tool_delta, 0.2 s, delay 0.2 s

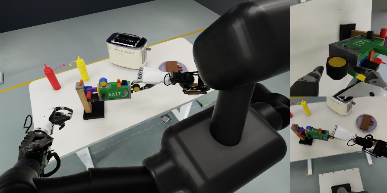R -45 647 628, -74 67 -4, -67 -74 -12, 52, tips -21 108 187, -20 177 202, -34 117 152, -55 123 145, -76 129 139. L -307 607 452, 71 14 68, -70 23 68, 0, tips 21 144 170, 22 181 181, 30 145 130, 52 150 125, 74 154 119. Camera 811, 0 75 66, 100 0 0

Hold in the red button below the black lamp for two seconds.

R500499471500500500507t500501500i500500500 L500500500500500500499t500500500i500500500l500500500
